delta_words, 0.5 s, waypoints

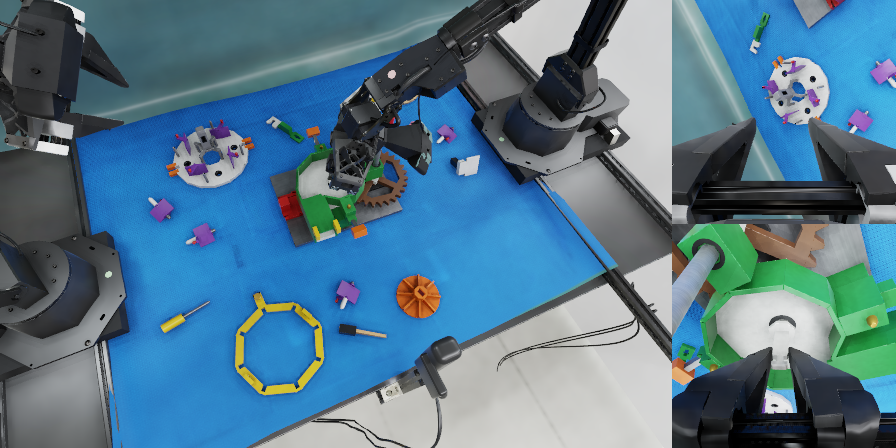R 12 563 398, -27 96 8, -10 5 -99, 11. L -261 348 345, 42 81 41, -16 51 -85, 40. Camera 646, 2 89 46, 100 -2 0

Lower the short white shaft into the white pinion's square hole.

R down 7 away 1 cw 1 close 11 L right 1 tipaway 0 open 1
